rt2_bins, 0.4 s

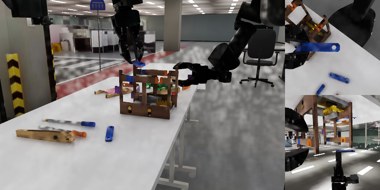R 317 -151 134, 72 69 7, -2 -8 100, 43. L 432 72 221, -16 -10 -98, 78 59 -19, 21. Camera 174 842 318, 27 -92 -27, -96 -28 0

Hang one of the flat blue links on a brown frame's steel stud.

0 128 128 128 128 128 128 140 131 119 161 124 143 163 254
